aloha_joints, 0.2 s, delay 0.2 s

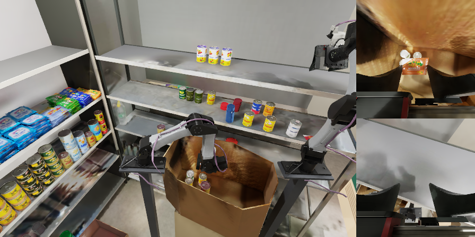R joints -17 75 116 -75 -14 -9, 275 -447 416, 84 -1 -55, -1 -100 0, 87. L joints -80 154 66 12 -53 -66, 174 62 -207, 81 -1 -58, -8 -99 -9, 74. Camera -650 189 779, 80 4 -60, 5 -100 0
[-1.403, 2.689, 1.160, 0.203, -0.929, -1.152, 0.85, -0.293, 1.307, 2.022, -1.310, -0.237, -0.161, 1.00]

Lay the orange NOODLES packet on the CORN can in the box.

[-1.473, 3.087, 1.589, 0.086, -0.972, -1.384, 0.77, -0.293, 1.307, 2.022, -1.310, -0.237, -0.161, 1.00]
